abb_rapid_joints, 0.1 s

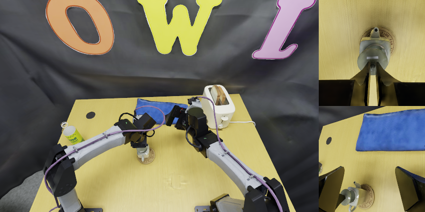R joints 22 73 52 3 0 33, 376 -131 230, 87 37 -32, 16 -84 -52, 87. L joints -48 105 89 -54 -19 -45, 292 37 121, 45 -1 -89, 0 -100 1, 8. Camera -105 -69 885, 65 1 -76, -1 -100 -2
T_ROB_R: MoveAbsJ [22.5,73.4,52.0,2.7,-0.2,32.9], vmax, fine, tool0;
T_ROB_R: g_MoveTo 86.5;
T_ROB_L: MoveAbsJ [-47.6,105.5,88.5,-53.8,-19.1,-44.6], vmax, fine, tool0;
T_ROB_L: g_MoveTo 8.4;

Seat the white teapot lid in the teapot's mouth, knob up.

T_ROB_R: g_MoveTo 87.0;
T_ROB_L: MoveAbsJ [-47.7,104.8,88.1,-52.2,-19.3,-45.2], vmax, fine, tool0;
T_ROB_L: g_MoveTo 0.0;
